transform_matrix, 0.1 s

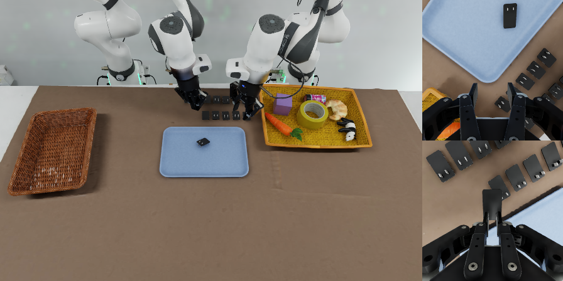R 305 -75 82, -1 16 -99, 50 86 13, 15. L 377 90 126, 2 -13 -99, -77 -63 7, 48. Camera 1033 -45 868, -58 3 -81, 2 100 2
right matrix: -0.868 0.496 -0.012 0.305 0.488 0.858 0.161 -0.075 0.090 0.134 -0.987 0.082; gripper: 0.015
left matrix: 0.633 -0.774 0.018 0.377 -0.766 -0.630 -0.126 0.090 0.109 0.066 -0.992 0.126; gripper: 0.048

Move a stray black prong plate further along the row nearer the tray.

right matrix: -0.918 0.397 -0.011 0.306 0.393 0.911 0.126 -0.075 0.060 0.112 -0.992 0.077; gripper: 0.000
left matrix: 0.643 -0.766 -0.014 0.398 -0.761 -0.637 -0.127 0.047 0.088 0.092 -0.992 0.117
